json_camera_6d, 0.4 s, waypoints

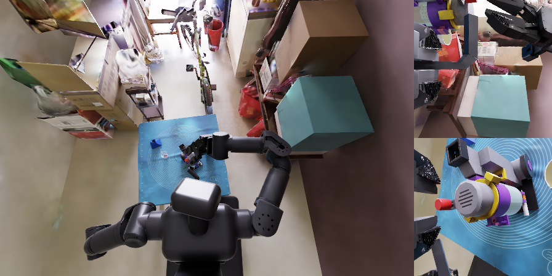R -107 121 1059, -46 47 75, 38 87 -31, 32. L -83 303 1065, 65 -68 34, 76 61 -23, 12. Camera 1341, -1 -35 -94
{"right": {"position": [-0.107, 0.121, 1.059], "rotation": [0.801, -0.144, 0.581, 0.379, 0.873, -0.307], "gripper": 0.032}, "left": {"position": [-0.083, 0.303, 1.065], "rotation": [0.052, -0.405, -0.913, 0.756, 0.613, -0.228], "gripper": 0.012}}

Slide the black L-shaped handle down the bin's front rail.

{"right": {"position": [-0.107, 0.120, 1.058], "rotation": [0.801, -0.144, 0.581, 0.379, 0.873, -0.307], "gripper": 0.033}, "left": {"position": [-0.012, 0.304, 1.052], "rotation": [-0.015, -0.228, -0.974, 0.633, 0.752, -0.186], "gripper": 0.000}}
